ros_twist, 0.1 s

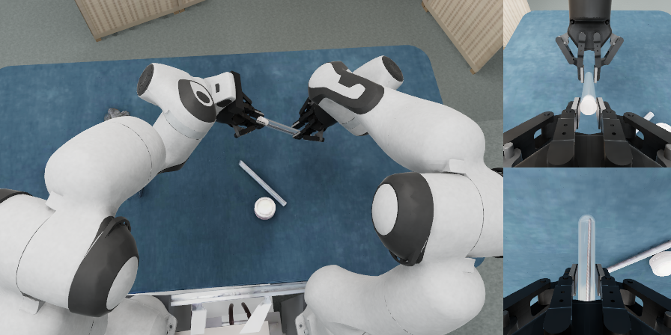R 498 -174 124, -5 52 -85, -100 -10 0, 21. L 487 -56 215, 8 -70 -71, -99 -11 0, 19. Camera 15 -27 1162, 34 -1 -94, -1 -100 1

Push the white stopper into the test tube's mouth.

right_twist: {linear: {x: 0.005, y: -0.002, z: 0.000}, angular: {x: 0.00, y: 0.00, z: 0.00}}
right_gripper: {position: 0.000}
left_twist: {linear: {x: 0.000, y: -0.015, z: -0.016}, angular: {x: 0.00, y: 0.00, z: 0.00}}
left_gripper: {position: 0.000}
